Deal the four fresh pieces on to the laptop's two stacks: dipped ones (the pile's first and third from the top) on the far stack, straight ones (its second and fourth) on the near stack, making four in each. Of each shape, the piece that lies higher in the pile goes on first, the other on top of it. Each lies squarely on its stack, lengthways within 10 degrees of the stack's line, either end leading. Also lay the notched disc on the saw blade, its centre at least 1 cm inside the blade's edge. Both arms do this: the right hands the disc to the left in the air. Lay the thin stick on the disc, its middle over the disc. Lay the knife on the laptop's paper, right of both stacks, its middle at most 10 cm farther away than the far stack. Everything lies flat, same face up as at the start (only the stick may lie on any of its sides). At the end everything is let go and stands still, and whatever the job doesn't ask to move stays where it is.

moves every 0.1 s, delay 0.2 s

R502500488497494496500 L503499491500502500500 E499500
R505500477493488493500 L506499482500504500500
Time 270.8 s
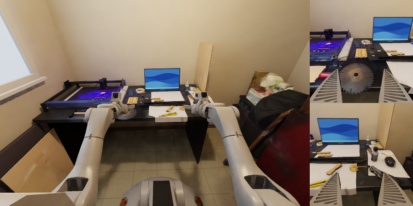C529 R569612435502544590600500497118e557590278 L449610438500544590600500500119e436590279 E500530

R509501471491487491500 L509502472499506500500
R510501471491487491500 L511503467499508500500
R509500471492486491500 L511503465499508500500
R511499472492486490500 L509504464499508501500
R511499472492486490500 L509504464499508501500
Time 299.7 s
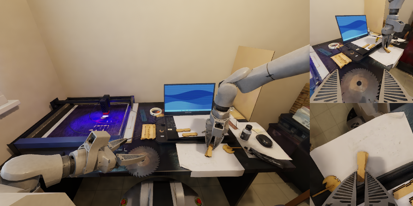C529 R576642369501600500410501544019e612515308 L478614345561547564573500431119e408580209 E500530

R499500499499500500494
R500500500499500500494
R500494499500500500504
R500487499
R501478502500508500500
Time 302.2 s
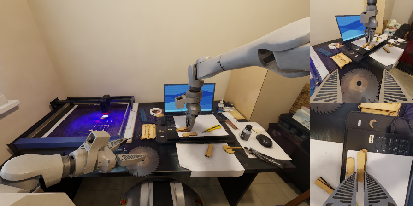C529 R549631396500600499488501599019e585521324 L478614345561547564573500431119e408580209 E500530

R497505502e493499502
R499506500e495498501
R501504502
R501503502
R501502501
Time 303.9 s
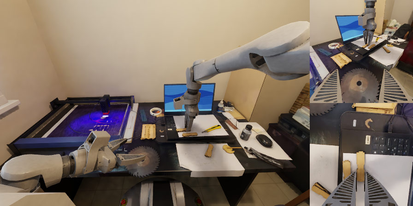C529 R548633397500600500492500600030e583521324 L478614345561547564573500431119e408580209 E500530

R507486493500492500500
R515488486500485500500
R521491483501483500500
R521494483501483500500
R521496482501482500500
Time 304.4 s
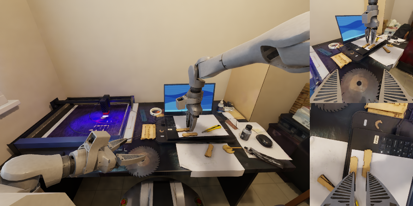C529 R552630391500600499475501597032e590516322 L478614345561547564573500431119e408580209 E500530

R520496482501482500500
R520496482500483501500
R520496482500483501500
R520496481501482500500
R519496481501482500500
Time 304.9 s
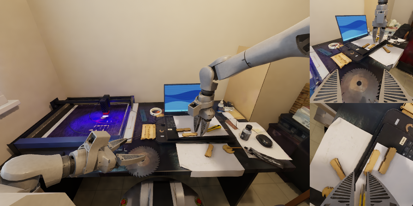C529 R562630382500600498448502586032e601510315 L478614345561547564573500431119e408580209 E500530

R519497482501482501500
R519499482501482501500
R511499490501490500500
R506505494500491500500
R508511495501489500500
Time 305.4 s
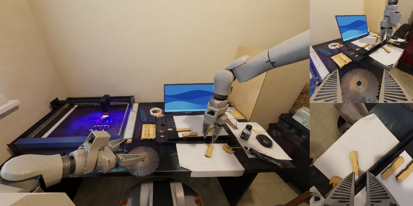C529 R572630371500600499424501565032e611507308 L478614345561547564573500431119e408580209 E500530

R509514493500489500500
R504507495500494500500
R502507498500495500500
R502509500500494500500
R502510500500495499500
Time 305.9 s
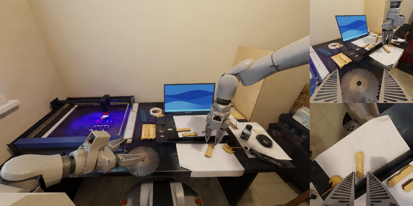C529 R575634369500600499416500554032e612508307 L478614345561547564573500431119e408580209 E500530

R501508501500495499500
R500506501501495500500
R500505502501496500500
R500506501500496500500
R500506501500496500500
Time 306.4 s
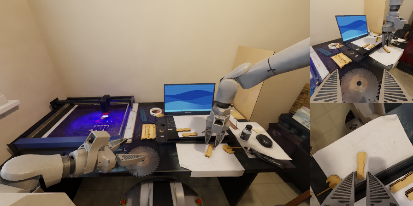C529 R575638369500600499412501547032e612510308 L478614345561547564573500431119e408580209 E500530

R499503501
R499500502
R499499503
R499499503
R499499503
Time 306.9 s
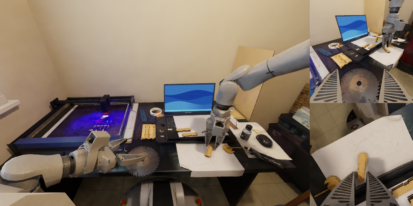C529 R576640369500600499410501544032e611511308 L478614345561547564573500431119e408580209 E500530

R499499502
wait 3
R500502501500501500500
R501504501500503500500
R501506501500504500500
R500506501500504500500
R500506501500504500500
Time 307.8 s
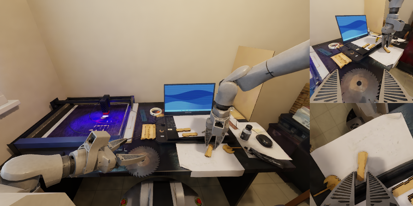C529 R576641369500600499411501545032e611512309 L478614345561547564573500431119e408580209 E500530

R500504500
hold
hold
hold
R499500500500501500480
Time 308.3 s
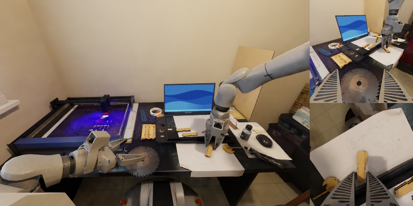C529 R576643370501600499412501548032e611513309 L478614345561547564573500431119e408580209 E500530

R499500500500501500480
R500500499500500500491
R500500499500500500495
R501500500500500500495
R501500500500500500494
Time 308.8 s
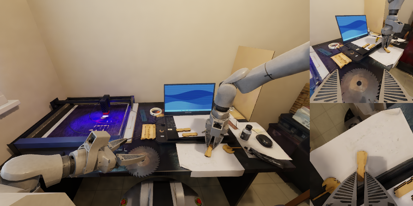C529 R576643370500600499413501549019e611512309 L478614345561547564573500431119e408580209 E500530

R501493500500500500504
R500487500
R499480500500508500500
R500476500500516500500
R499475505501519500500
R496477508501519499500
R490484513500519499500
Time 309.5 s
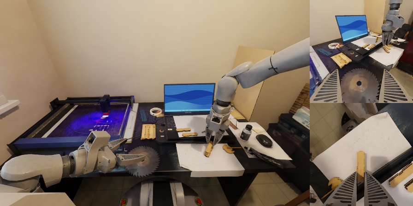C529 R574634370500600499423500564019e612509308 L478614345561547564573500431119e408580209 E500530

R484489518500519500500
R484496518500519500500
R484500517500518499500
R484502516500518499500
R483502516500519499500
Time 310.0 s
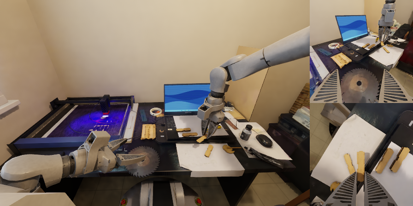C529 R567628377500600499450501586019e607508311 L478614345561547564573500431119e408580209 E500530

R484502515500518499500
R485503514500516499500e484512512
R490503509500511500500e489511508
R494507505499510500500
R493507506500510500500
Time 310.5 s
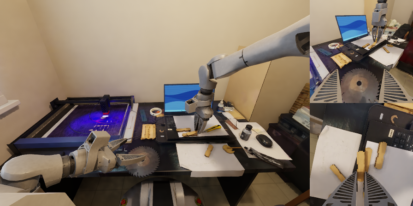C529 R559629385500600500476500597019e599511317 L478614345561547564573500431119e408580209 E500530

R493507505500508500500
R495506504500507500500
R495505504500506500500
R496503503500503500500
R498504501
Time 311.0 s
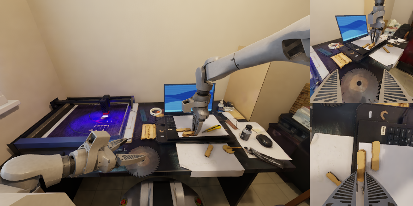C529 R557631387500600499491501600019e596515319 L478614345561547564573500431119e408580209 E500530

R498506500
R499507500
R499504501
R498502501
R498501501
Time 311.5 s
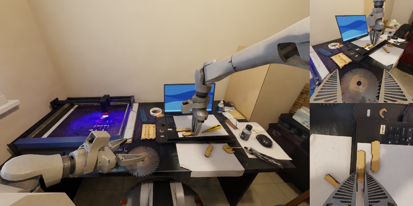C529 R557634387500600499491501600019e595516320 L478614345561547564573500431119e408580209 E500530

hold
R498500501
R498500500
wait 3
R499499500500500500515
R499499500500500500515
R500493500500500500511
R500487500
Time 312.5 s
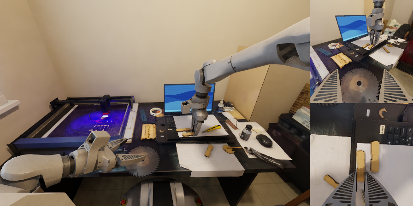C529 R556634387500600499491501600030e595516320 L478614345561547564573500431119e408580209 E500530

R507486495500493500500
R514488489500485500500
R522494485500481499500
R522496484500481499500
R522498483500482500500
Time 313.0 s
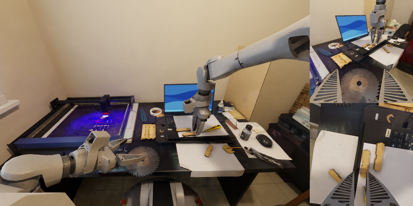C529 R558630384499600499477501597032e599512317 L478614345561547564573500431119e408580209 E500530

R522498484500482500500
R521499484501481500500
R521499484501481500500
R520502484500481500500
R519506485500481500500
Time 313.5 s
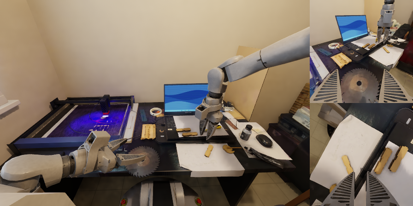C529 R569629374500600499442500582032e609509310 L478614345561547564573500431119e408580209 E500530

R515512489500483499500
R510515493500486499500
R508516495500489499500
R507510496499494499500
R506509497499495499500e502508500
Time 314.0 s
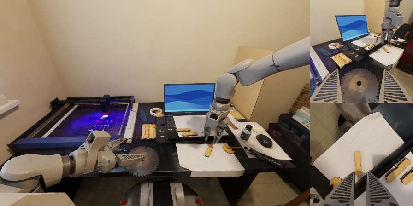C529 R574634370500600500422500562032e613510306 L478614345561547564573500431119e408580209 E500530

R505510499500494499500e501509500
R503510498500494500500
R503508500500495500500
R503506500500495499500
R502506501500495499500
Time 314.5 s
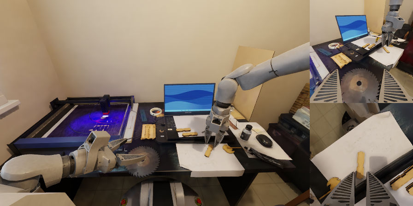C529 R575638369500600499417500555032e613513307 L478614345561547564573500431119e408580209 E500530

R502507501500495499500
R503505501500496499500
R502502500
R502501501
R502500502
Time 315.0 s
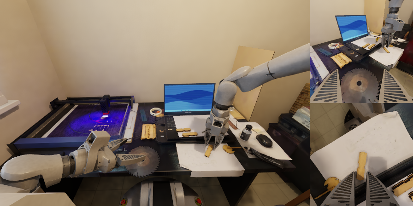C529 R575640369500600499413501550032e612514308 L478614345561547564573500431119e408580209 E500530

R502500501
R502500501
R502500501
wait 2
R500503500500503500500
R500505500500506500500
R499506499500508501500
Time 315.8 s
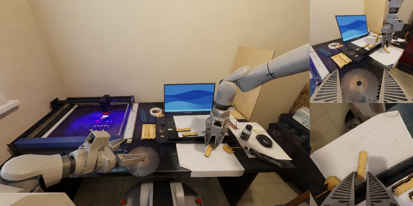C529 R576641370501600499413501550032e612514308 L478614345561547564573500431119e408580209 E500530

R499507498500508501500
R499507498500507500500
R499504498500504500500
R500502497
R500501498
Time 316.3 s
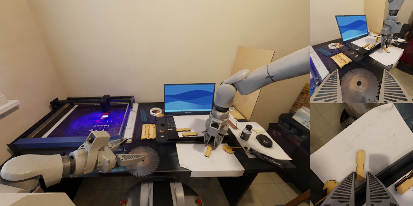C529 R575643370501600500419500559032e613515308 L478614345561547564573500431119e408580209 E500530

hold
hold
R500501499499501500481
R500501499499501500481
R500501498500500500491
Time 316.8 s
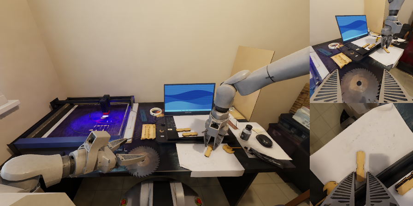C529 R575643370500600500420500559022e613515308 L478614345561547564573500431119e408580209 E500530

R500500498500500500495
R500500499500500500495
R501500500500500500495
R501494500500500500504
R501487500
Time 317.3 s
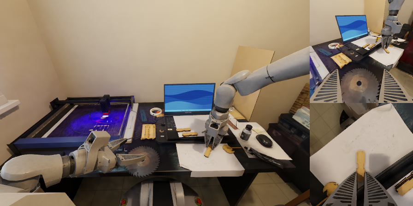C529 R575644370500600500420500560019e613514307 L478614345561547564573500431119e408580209 E500530

R500474500500508500500
R499465501500515500500
R491467512501519500500
R482472521501520500500
R476484526501518500500
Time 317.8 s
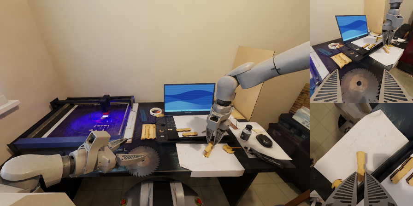C529 R574632370500600499432501573019e613511307 L478614345561547564573500431119e408580209 E500530

R476494528500517500500
R483501517499512500500
R482502517500512499500
R476501522500516500500
R481501517500511500500
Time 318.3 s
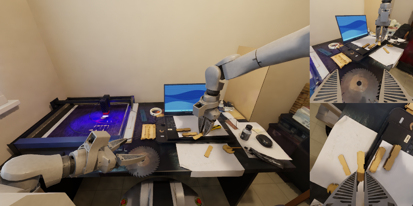C529 R564628382500600499455501589019e604511314 L478614345561547564573500431119e408580209 E500530

R483502516500511500500
R479500518500514500500
R480501516499512500500
R484505512499510500500
R486507511500509500500
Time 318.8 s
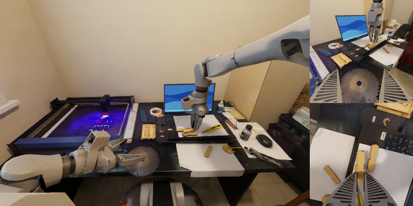C529 R554628392500600499477500597019e594516320 L478614345561547564573500431119e408580209 E500530

R488506508500507500500
R489505506500506500500
R491504504499505501500
R492503503499504501500
R493503503500503501500e491500503
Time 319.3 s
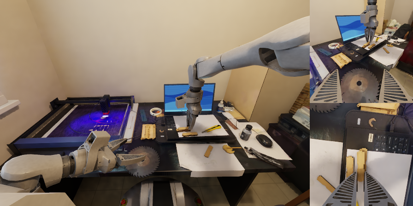C529 R550630396500600500489500599019e586520323 L478614345561547564573500431119e408580209 E500530

R494504501e493498502
R498503502
R498504501
R499504500
R499503499
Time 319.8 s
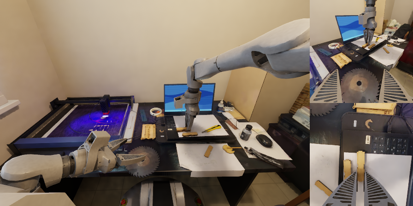C529 R548632397500600500491500600019e583521324 L478614345561547564573500431119e408580209 E500530

hold
hold
hold
R499500499500500500516
R500500499500500500516
R500493499500500500510
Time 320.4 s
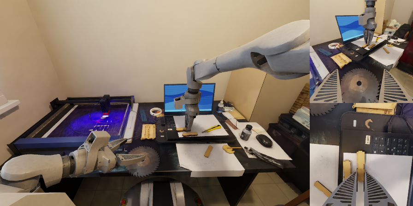C529 R548633397499600500491500600023e584521324 L478614345561547564573500431119e408580209 E500530

R500486501
R510486491500494500500
R520488480500486500500
R526491477501483499500
R525493477501484500500
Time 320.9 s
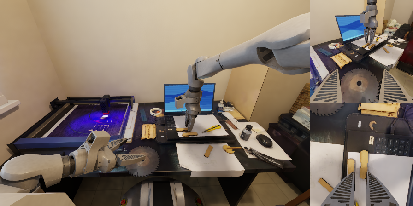C529 R552630392500600499482501598032e588517322 L478614345561547564573500431119e408580209 E500530

R517495484500489501500
R518496484501488501500
R523498478501485500500
R517496483500489500500
R516495484501488500500
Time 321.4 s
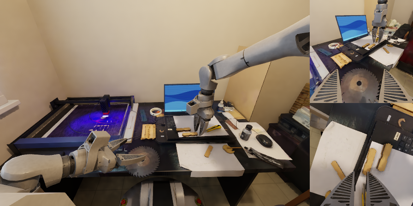C529 R563629380500600499458501591032e602509315 L478614345561547564573500431119e408580209 E500530

R522497478501484500500
R516497483500488501500
R512504488501489501500
R514512488501487500500
R512513487500488500500
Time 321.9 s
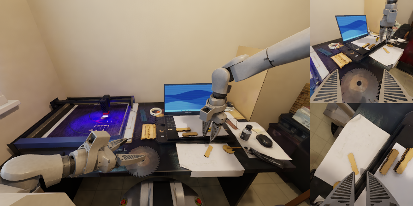C529 R572630372500600499439501579032e611506308 L478614345561547564573500431119e408580209 E500530

R505513493500491500500
R501513498500493500500
R501513499500494500500
R501511499500495500500
R502509499500496499500
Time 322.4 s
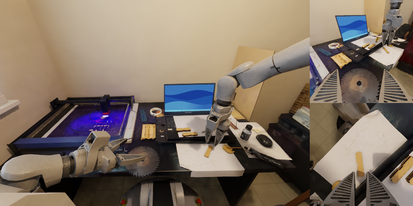C529 R575636369500600499428500569032e613508306 L478614345561547564573500431119e408580209 E500530

R502508500500496499500
R501507500500496500500
R501507500500496500500
R501507500501497499500
R501505500501497499500
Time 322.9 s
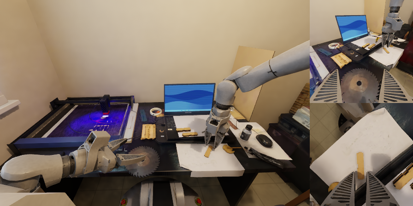C529 R575640368500600499423501564032e612510307 L478614345561547564573500431119e408580209 E500530

R501503500
hold
hold
hold
hold
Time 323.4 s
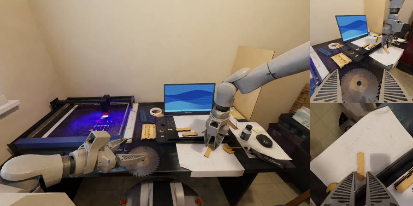C529 R575641368500600499422501563032e612511308 L478614345561547564573500431119e408580209 E500530

hold
hold
hold
R500502500
R500505500
R500506501
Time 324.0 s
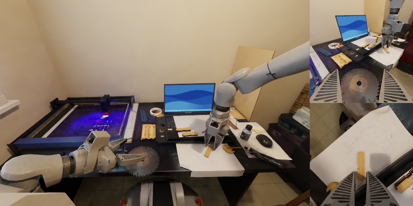C529 R575642368501600500422501562032e612511308 L478614345561547564573500431119e408580209 E500530

R500506501
R500505501
R500502501
hold
hold
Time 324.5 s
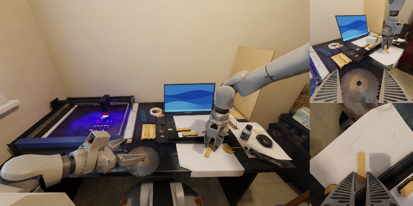C529 R575644368501600499422501562032e612512308 L478614345561547564573500431119e408580209 E500530

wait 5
R500500502500500500481
R500500502500500500481
R499501501500500500489
R499500500500500500494
R499500500500500501494
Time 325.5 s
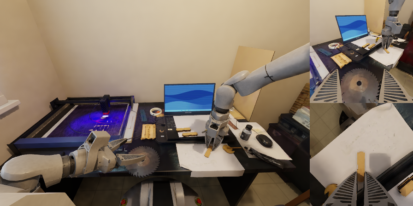C529 R575644369501600499422501562019e612513308 L478614345561547564573500431119e408580209 E500530

R499500501500500501494
R499493500500500500504
R499487500
R499476502500508500500
R499469502500516501500
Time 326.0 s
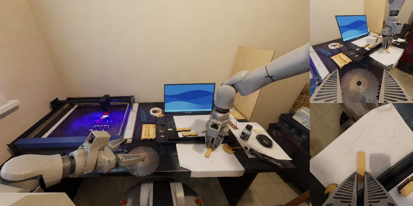C529 R575643368501600499421501561019e612511308 L478614345561547564573500431119e408580209 E500530

R495468508501519500500
R492469511501520500500
R484478518501519500500
R480486522501519500500
R478495522501519500500
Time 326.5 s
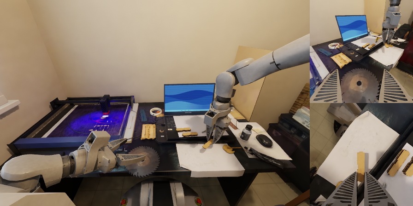C529 R572629372500600499444501583019e611507307 L478614345561547564573500431119e408580209 E500530

R478499521500519500500
R479501520500518500500
R481501517500515500500
R485501512499511500500
R488504509499510500500e487512510
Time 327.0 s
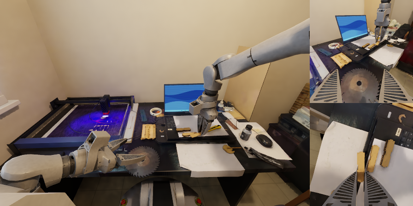C529 R562628382500600500473500596019e602509315 L478614345561547564573500431119e408580209 E500530

R489506507500510500500
R491507504499509500500
R492505505499507501500
R493503503500505501500
R493502502500505500500
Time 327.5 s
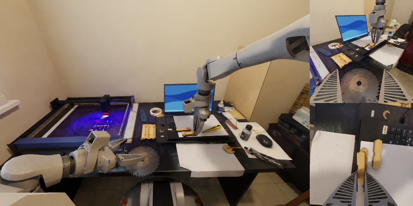C529 R558630387500600500488500599019e597513319 L478614345561547564573500431119e408580209 E500530

R494503501
R496505500
R497505499
R496503500
R496501500
